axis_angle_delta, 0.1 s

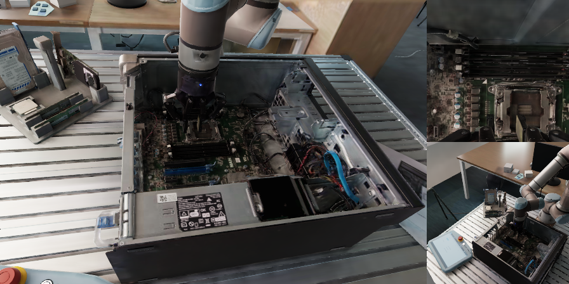R 344 -81 58, 0 0 -100, 0 100 0, 28. Camera 766 -171 493, -63 22 -75, 19 97 13

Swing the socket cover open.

position: 0.0 0.0 -0.3; rotation: 0.20 0.90 -0.38 0.1; gripper: 2.8
